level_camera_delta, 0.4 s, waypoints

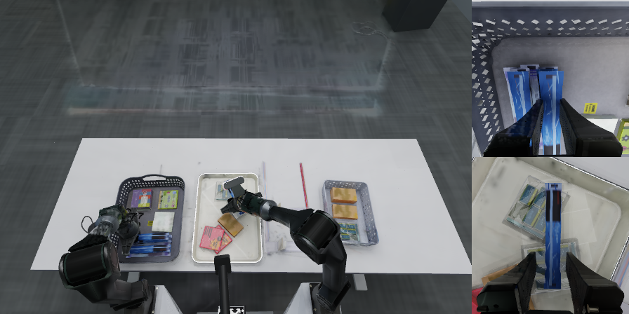R -2 985 417, -17 90 40, 91 -1 41, 37. L -379 982 281, -2 100 0, -4 -1 100, 19. Camera 1031, -1 84 54, 100 1 0

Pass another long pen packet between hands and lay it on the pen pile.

R504521499499500499501 L503511496499499499487
